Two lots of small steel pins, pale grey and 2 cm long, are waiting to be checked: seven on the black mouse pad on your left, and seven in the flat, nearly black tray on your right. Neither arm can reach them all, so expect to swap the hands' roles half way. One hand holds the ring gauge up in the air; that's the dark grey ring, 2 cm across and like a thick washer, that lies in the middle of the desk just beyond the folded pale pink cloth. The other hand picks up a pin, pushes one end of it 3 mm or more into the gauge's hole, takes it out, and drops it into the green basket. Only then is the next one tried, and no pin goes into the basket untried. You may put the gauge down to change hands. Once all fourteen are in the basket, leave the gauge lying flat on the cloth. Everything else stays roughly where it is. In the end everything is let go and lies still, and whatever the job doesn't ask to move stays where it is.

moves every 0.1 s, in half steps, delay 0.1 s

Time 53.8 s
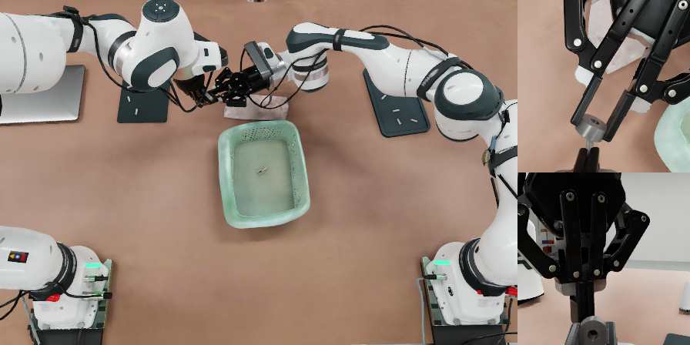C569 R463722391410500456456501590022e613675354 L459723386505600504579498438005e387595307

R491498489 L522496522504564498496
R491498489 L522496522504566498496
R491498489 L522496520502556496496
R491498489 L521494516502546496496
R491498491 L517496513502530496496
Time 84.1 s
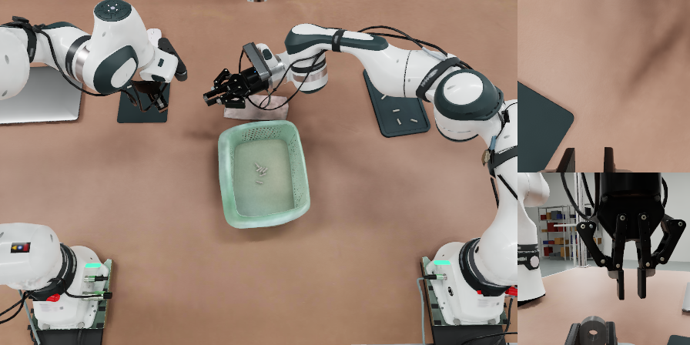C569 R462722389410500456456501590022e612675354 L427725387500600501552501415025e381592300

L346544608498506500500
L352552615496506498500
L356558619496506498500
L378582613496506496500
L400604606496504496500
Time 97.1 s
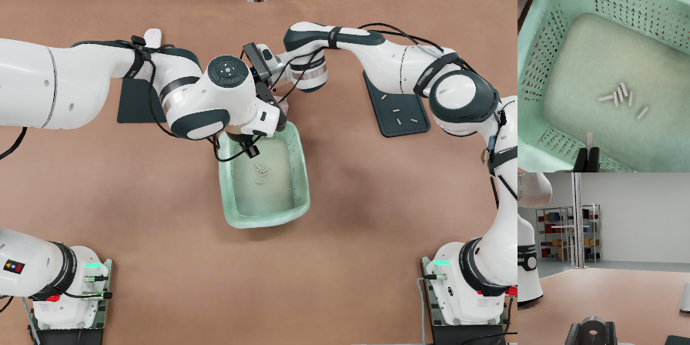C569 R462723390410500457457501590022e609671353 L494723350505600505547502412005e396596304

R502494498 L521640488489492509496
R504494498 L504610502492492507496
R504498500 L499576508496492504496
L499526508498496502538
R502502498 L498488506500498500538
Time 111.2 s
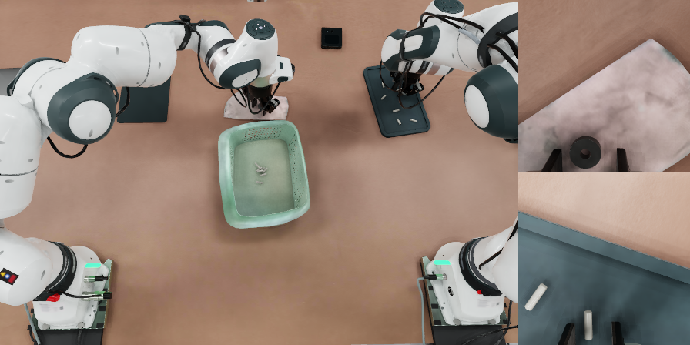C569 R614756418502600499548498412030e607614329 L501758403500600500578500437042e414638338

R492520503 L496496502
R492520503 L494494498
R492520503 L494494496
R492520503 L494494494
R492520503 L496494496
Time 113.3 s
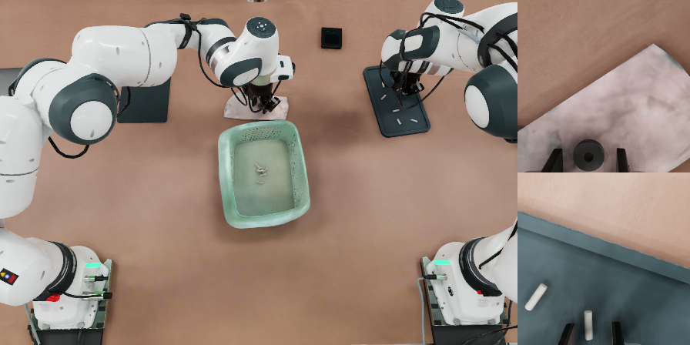C569 R614756418502600499548498412030e607614329 L501757403499600500578501437042e414639338

R492512503 L502500502500498498460
R492506503 L504500500500498498460
R492506503 L504500500500498498460
R492506501 L504500500500500498477
R492506501 L504502500500500498479
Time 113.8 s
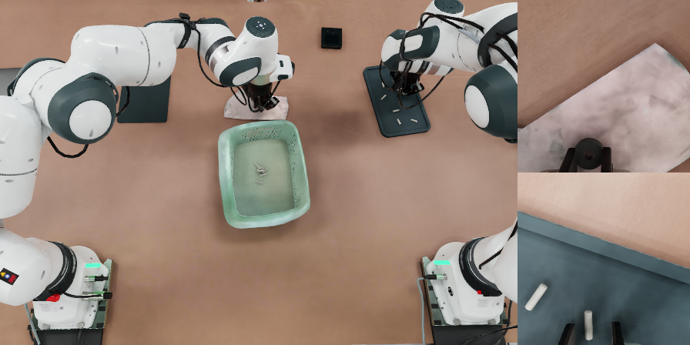C569 R614756418502600499548498412030e607614329 L501757403499600500578501437022e414638338

R492506501 L504502502500500498479
R492506501 L504498502500498500479
R492506501 L502496502
R492506501 L502486502
R494506500 L502478502
R496506500 L502464500500516500490
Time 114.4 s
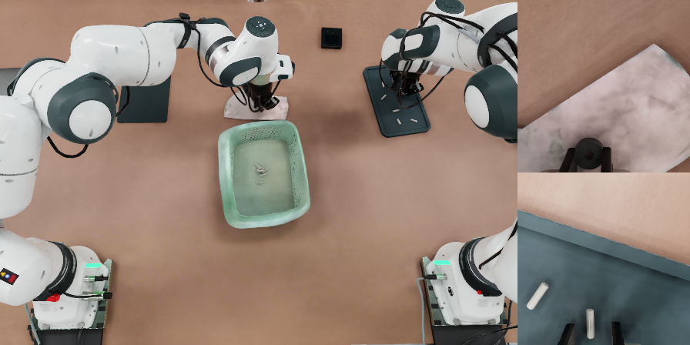C569 R613756418500600499547499412030e607614329 L501756403499600500578500437022e414638338

R496506500 L502454498500532500490
R498506498500500500470 L498440496498558500490
R498504498500500498470 L490432497498578504490
R498506498500500498471 L488422499504596498490
R500500494500500498487 L488414501508606493490
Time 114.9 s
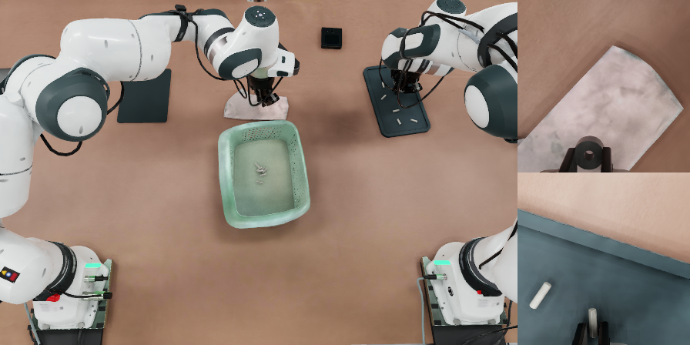C569 R613756418499600500546500411009e607614329 L503747403502600500556498417022e411634338

R500494494500500498495 L496410496508612479490
R500488494500500498495 L504408494510614467490
R500470494500490498495 L525420490505606454490
R500450494500478498495 L543432483498596446490
R497420490500456498495 L566454475489574437490
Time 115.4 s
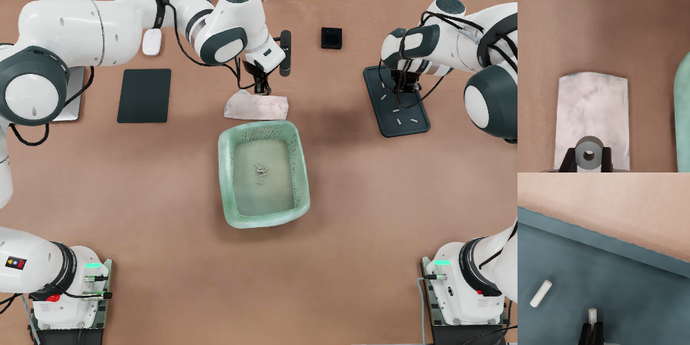C569 R613756418500600500548500412005e608614328 L506730402520598497489499401022e399627340

R495392486500438498495 L588472473481554431490
R475370466498418500495 L608492476472530424490
R458360445496404500495 L617504479466514420490
R436374417496394500495 L619508485464504418490
R420394396496386500495 L616506489462498417490
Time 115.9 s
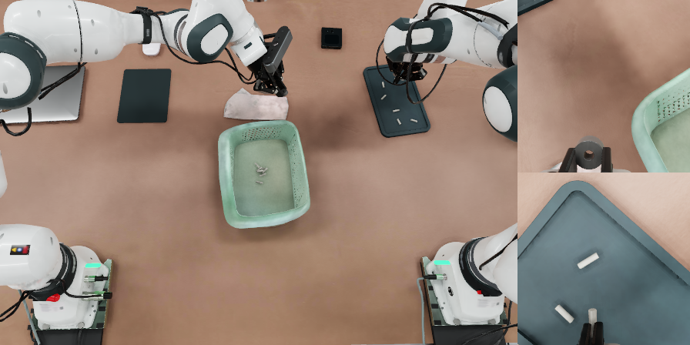C569 R608742419500600501582500442005e611607322 L519723394553582477459501409022e388636347

R407418383496384500495 L606500496460496417490
R407432379496382498495 L596496501460496417490
R409438382498386496495 L583496510460494421490
R413440386498390496495 L573498517462492423490
R415438388498402496495 L560502522465492430490
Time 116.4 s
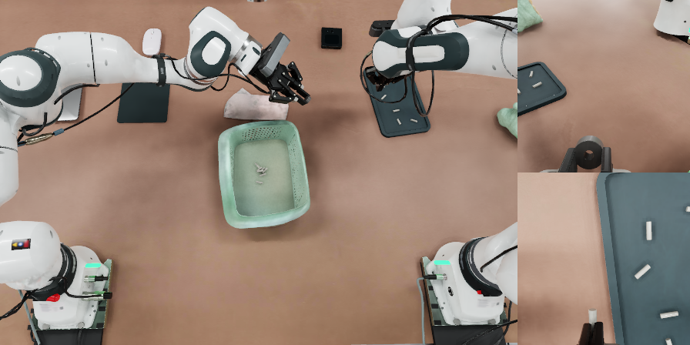C569 R588731403499600500599501512005e616598309 L536721388581544461456501410022e382662355

R418438392500412496495 L550504520465492434490e531644486
R420438398500434496495 L536508519468494444490e535612481
R420438402500452496495 L525512518474496454490
R424446425500472496495 L519510519482496471490
R426454451502484496495 L515508519487496481490
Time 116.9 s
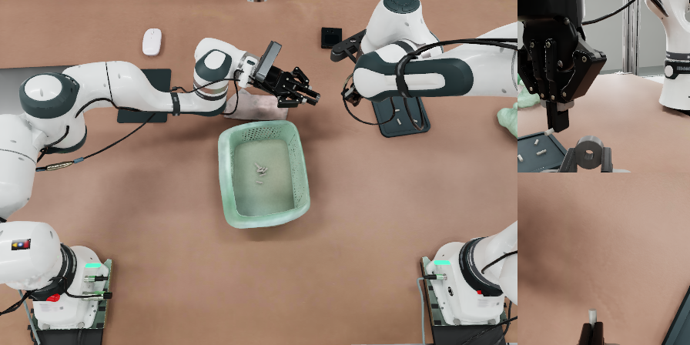C569 R567724386498600499583502555005e618594301 L542720388591508459458501409021e384682354

R442464480502494494495 L511512517491496489490e528506494
R452470504502500494495 L507514516493498492490e528490498
R467476517501502492495 L505520512
R478484522501504492495 L503524510
R485490519501504492495 L503518512
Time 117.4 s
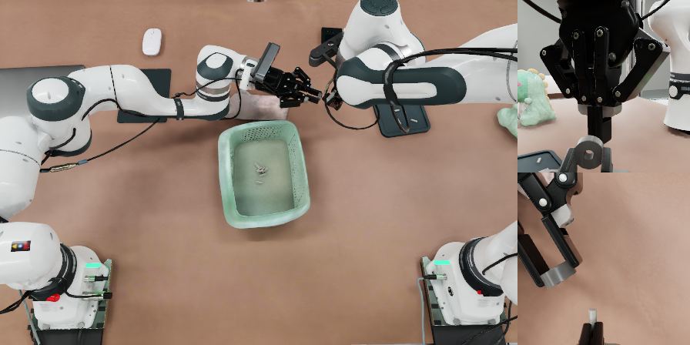C569 R554720383497600499580503561005e616594299 L543719389592499460460500408021e386684353

R491492515501504492495 L503512510e522466502
R499490508499504492495 L500506506e516466503
R504488504500504494495 L500506502
R506486502500504494495
R508486501500504494495
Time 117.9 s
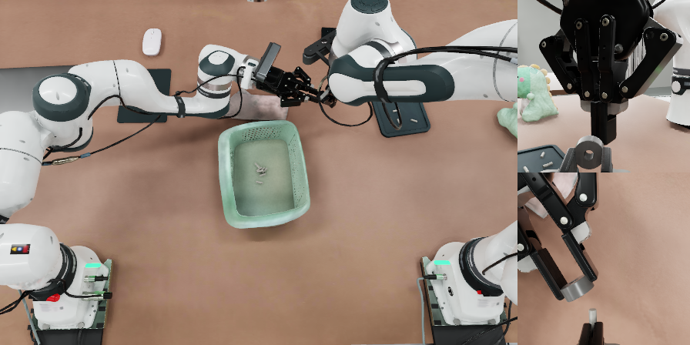C569 R551721385498600499579502561005e613595301 L544721391592500460460501408021e390680353

R508484501500504494495 L498504494
R508486501502504494495 L496508494
R508490503 L498506494
R508494501 L500500494
R506496498 L500498496
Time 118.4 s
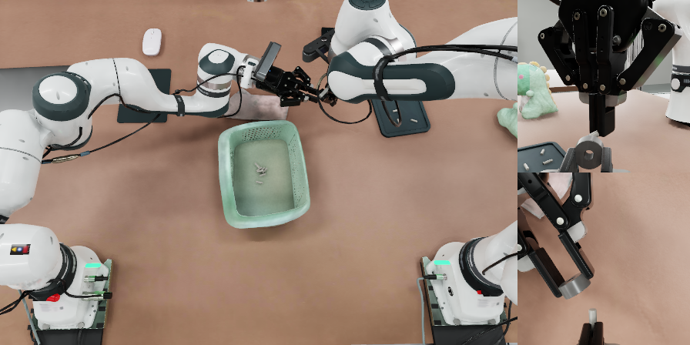C569 R551719385500600499581500559005e613595301 L544722391591501460460500409021e390679354

R504496498 L500496496
R504496498 L500496498
R502496498
R502496498
R502496498
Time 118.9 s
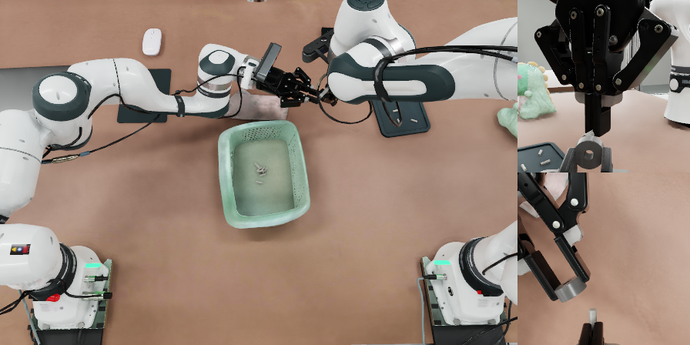C569 R552719385501600500581499559005e613595301 L544722390591501459459500409021e390679354

R502496496
R502498496
R504498496
R504500498
R504502498
R504504498
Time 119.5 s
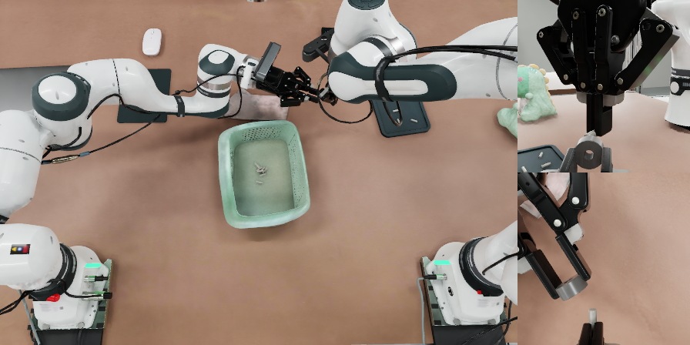C569 R552718385501600500581499559005e614595301 L544721390591500459459500409021e390680354

R502504498
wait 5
R490500505
R482500507
R475500510500500498495
R469498514498500496495
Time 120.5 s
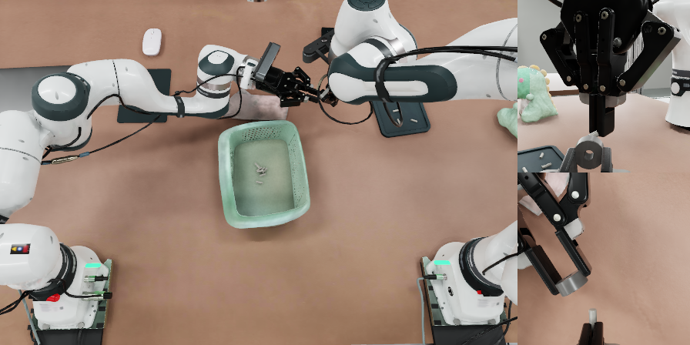C569 R552719384501600499581499559005e614595301 L544721390592500460460500408021e389680354

R465500519
R465504521498500494495
R464510523498500494495
R464514523498500494495
R466516523496500494495
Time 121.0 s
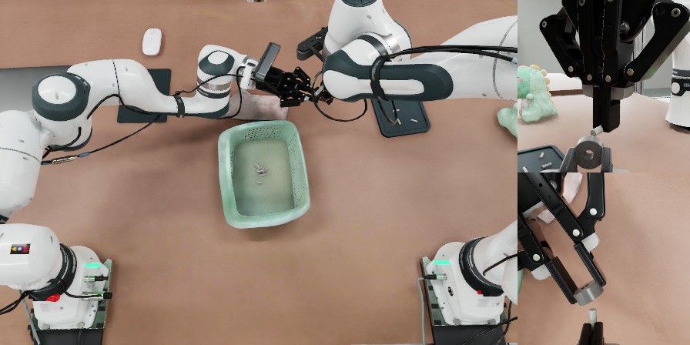C569 R548717385501600500581499559005e612595301 L544721390592500460460500408021e389680354

R465514521
R469514520
R469514518 L502502496
R471514518 L504500494
R471512518 L504500494
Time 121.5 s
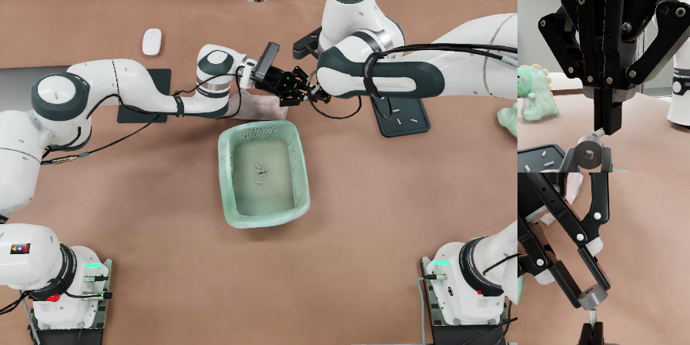C569 R547717386503600498581498559005e610597303 L543721391592500460460500408021e389680354

R471512518 L504500494
R471512518 L504500494
R471512518 L504500494
R471510518 L504498494
R473508518 L504496494
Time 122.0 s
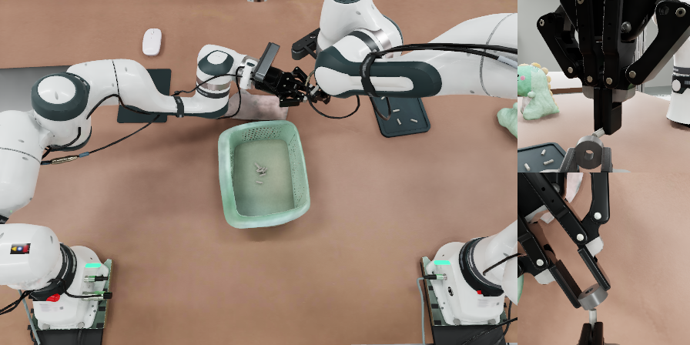C569 R547717385505600497581498559005e610597303 L543722391592500460460500408021e389680354

R473508518 L506494494
R493508511502498506495 L506494494
R514508501505498508495 L506494494
R532512496505498508495 L506494494
R548512492505498508495 L504494498
R553510490502496506495
R552508492500496504495 L497502510
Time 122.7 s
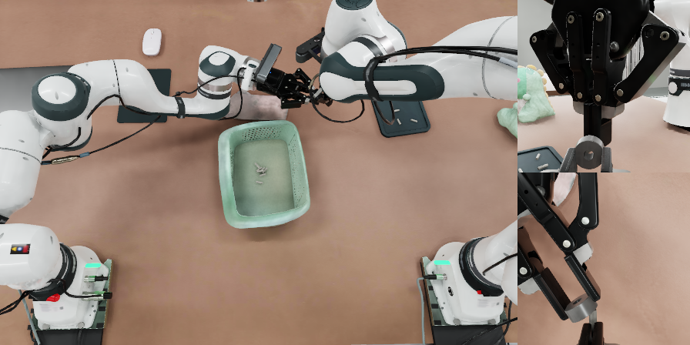C569 R550720385503600499581498558005e611597303 L545721389591500459459500409021e390680354

R536502495 L493506515
R518500501 L491506515
R498498506502494504495 L493506515
R487498511502494504495 L493506511
R479498514502494502495 L496504504
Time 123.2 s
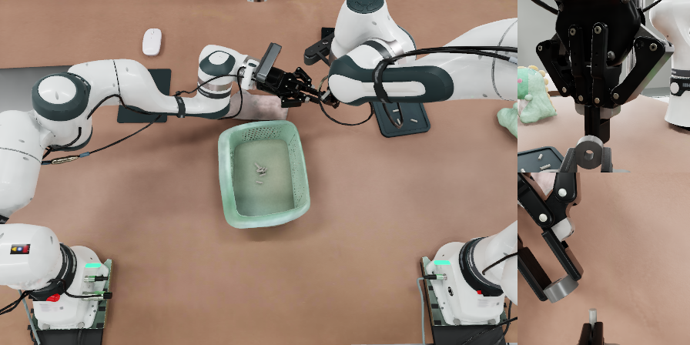C569 R553721384503600499581499558005e613595302 L544721390592500460460500408021e390680354

R473498516
R466500523
R464504527
R462508527
R460512527
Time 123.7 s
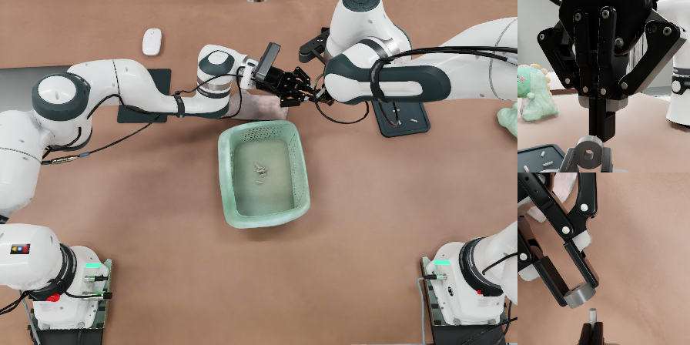C569 R549719386501600501580499560005e612596302 L544721391592500460460500408021e389680354

R469512520
R477510516
R481508515 L502496494
R483506513 L504494494
R483506513 L504494494
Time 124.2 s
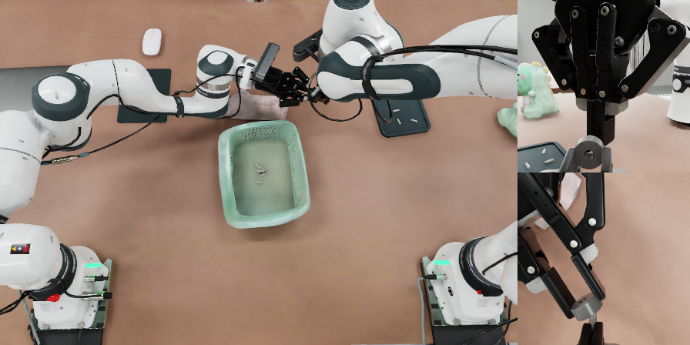C569 R547720387502600500580498560005e610597304 L543722391592501460460500408021e389680354

R483506513 L504494494
R483506513 L505494492
R485506511 L505492492
R485504511 L507492489
R485504511 L507492489
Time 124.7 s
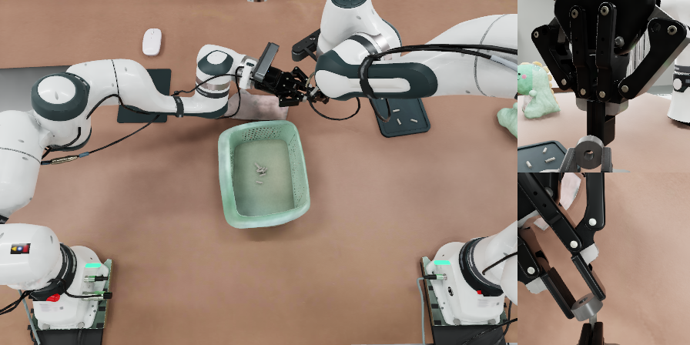C569 R546720387503600499580498560005e609598304 L543722391592501461461500408021e389680354

R487504511 L507492489
R486504505 L507492489
R488504501 L507492489
R486506497 L507492489
R486506495 L507492489
R488506497 L507492491
R488506499 L505492492
R486504501500488504495 L505492492
R484500505500476504495 L505492492
R483500511500456504495 L505492492
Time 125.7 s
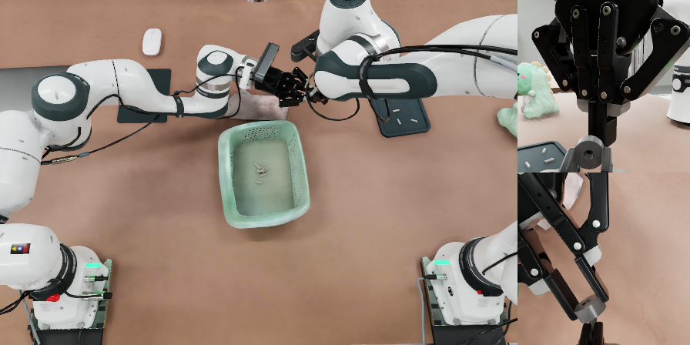C569 R546720387503600499579498561005e609598305 L543722391592501460460500408021e389680354

R479500518498440504495 L506492494
R481500519498434504495 L506492494
R482502521500434504495 L506492494
R482502521500444504495 L506492494
R483502519500454504495 L506494496
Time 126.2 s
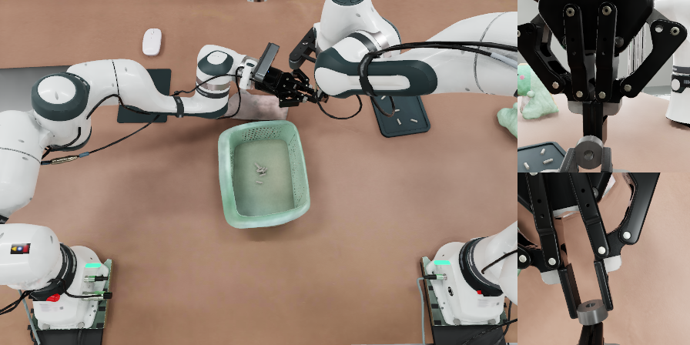C569 R546720389503600499554500584005e609598305 L543722391592500460460500408021e389680354

R487502517500470504495 L506494496
R487502515502482504495 L506494496
R487502515502490504495 L506494496
R487502513502492504495 L506494496
R487502513502492504495 L506494496
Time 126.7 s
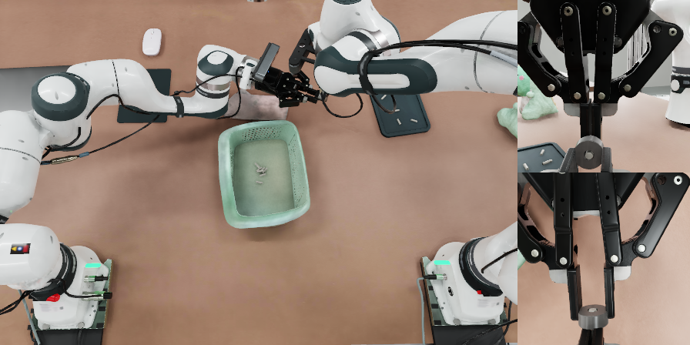C569 R546720389503600498542500591005e609599306 L543722391592500460460500408021e389680354

R487502513502494504495 L506494496
R487502513502494504495 L506494496
R487502513502494504495 L506494496
R500500506502492504495 L506494496
R514498497504492506495 L506494496
R520498495504492506495 L506494496
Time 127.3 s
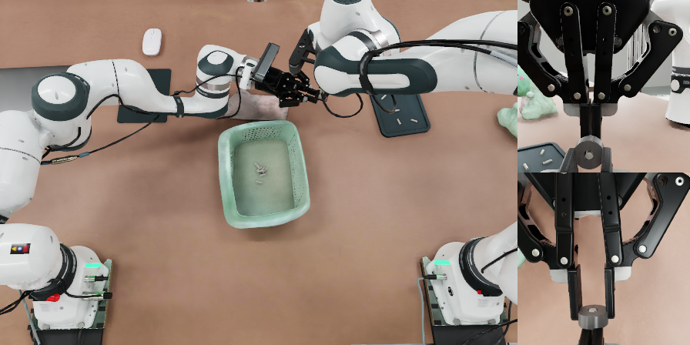C569 R546720389503600498541500591005e609598306 L543722391592500460460500408021e389680354

R525498490504492506495 L506494498
R533498487504494506495 L504494498
R539498487502494504495 L502496500
R547498484502496504495 L500496504
R553500484 L496498506
